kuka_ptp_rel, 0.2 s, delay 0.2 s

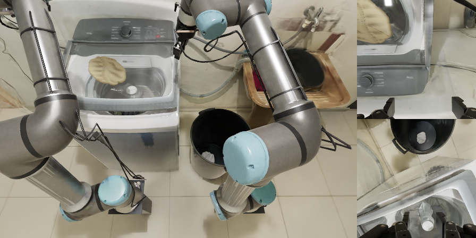R joints 108 -81 64 -84 -83 -48, 513 37 1129, 14 17 -98, -91 41 -6, 44. L joints 109 -77 51 -97 -101 17, 617 594 1254, 57 -2 -82, 2 100 0, 87. Camera -125 49 1681, 49 -1 -87, 0 -100 1

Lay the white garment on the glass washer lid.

R: PTP_REL {A1 -1.16, A2 -1.30, A3 1.17, A4 0.91, A5 0.53, A6 0.00}
L: GRIP(87.6)
